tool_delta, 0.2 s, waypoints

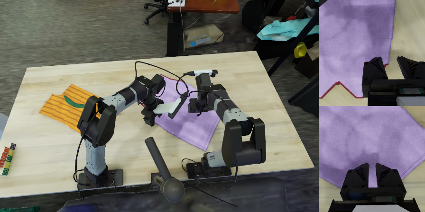R 182 806 413, -3 97 23, 100 1 9, 16. L -20 807 369, 21 97 -15, -56 -1 -83, 39. Camera 851, -1 87 48, 100 1 0

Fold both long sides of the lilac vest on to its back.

R500499513500500500499 L495504512500500500501
